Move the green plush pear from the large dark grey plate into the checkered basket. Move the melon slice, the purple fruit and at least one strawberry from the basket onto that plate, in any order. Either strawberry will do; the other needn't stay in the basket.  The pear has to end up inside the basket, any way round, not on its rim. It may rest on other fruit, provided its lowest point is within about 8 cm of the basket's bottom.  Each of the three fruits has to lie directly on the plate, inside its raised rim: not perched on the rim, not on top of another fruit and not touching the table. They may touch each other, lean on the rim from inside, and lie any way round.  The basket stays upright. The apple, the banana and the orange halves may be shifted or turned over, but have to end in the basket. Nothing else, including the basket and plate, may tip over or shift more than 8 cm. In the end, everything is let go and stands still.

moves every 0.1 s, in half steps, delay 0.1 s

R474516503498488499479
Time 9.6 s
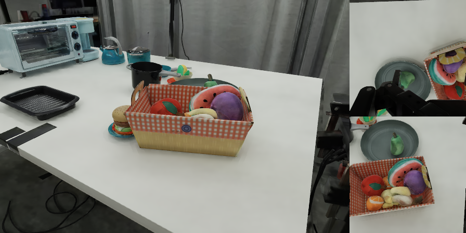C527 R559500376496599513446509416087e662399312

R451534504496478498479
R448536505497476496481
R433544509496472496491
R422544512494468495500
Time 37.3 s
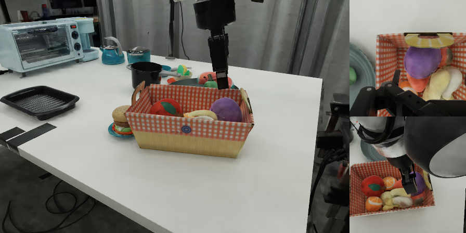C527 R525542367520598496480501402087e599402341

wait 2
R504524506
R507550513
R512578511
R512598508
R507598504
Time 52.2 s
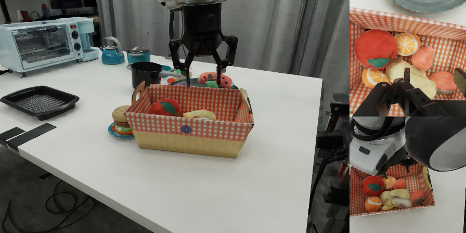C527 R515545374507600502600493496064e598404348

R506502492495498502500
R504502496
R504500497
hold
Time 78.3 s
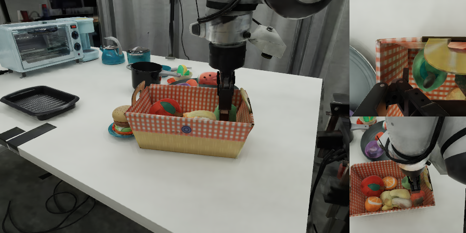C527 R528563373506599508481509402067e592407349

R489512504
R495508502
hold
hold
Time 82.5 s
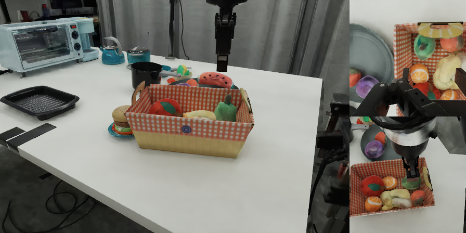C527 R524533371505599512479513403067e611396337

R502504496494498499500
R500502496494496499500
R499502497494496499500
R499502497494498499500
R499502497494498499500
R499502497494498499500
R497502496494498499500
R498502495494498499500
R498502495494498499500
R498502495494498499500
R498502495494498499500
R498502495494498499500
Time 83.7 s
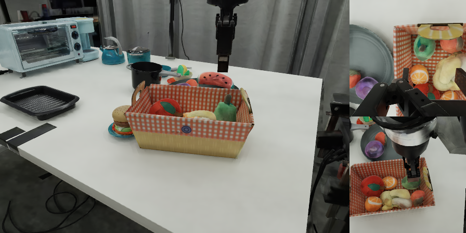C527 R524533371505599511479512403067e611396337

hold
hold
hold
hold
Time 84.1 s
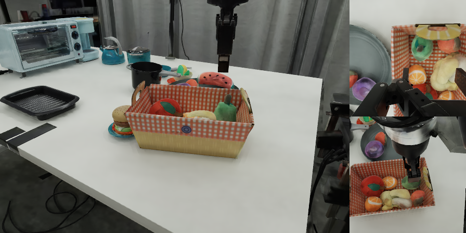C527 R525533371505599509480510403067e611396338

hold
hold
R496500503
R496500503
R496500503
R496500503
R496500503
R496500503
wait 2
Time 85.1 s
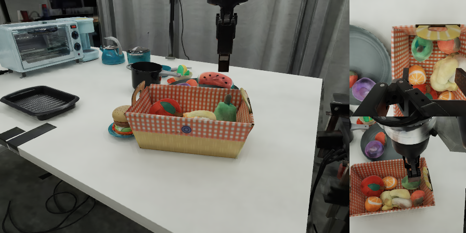C527 R525533371505599509480510403067e611396338

hold
hold
hold
hold
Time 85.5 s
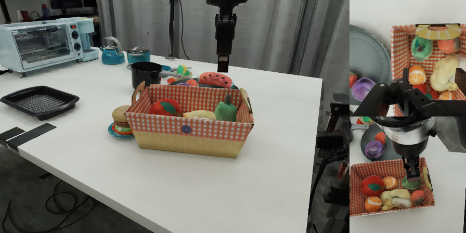C527 R524533371505599509480510403067e611397338

done
